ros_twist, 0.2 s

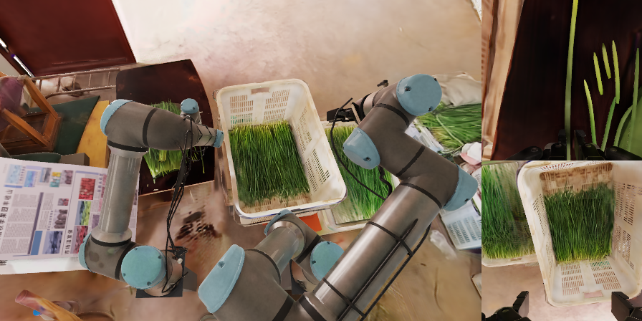R 377 -326 606, 47 3 -88, -1 100 3, 88. L 665 197 13, 0 0 -100, -24 97 0, 13. Camera -97 8 1248, 47 -3 -88, -2 -100 2

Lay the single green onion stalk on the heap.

right_twist: {linear: {x: 0.000, y: 0.000, z: 0.000}, angular: {x: 0.00, y: 0.00, z: 0.00}}
right_gripper: {position: 0.088}
left_twist: {linear: {x: 0.000, y: 0.001, z: 0.009}, angular: {x: 0.00, y: 0.01, z: 0.01}}
left_gripper: {position: 0.006}
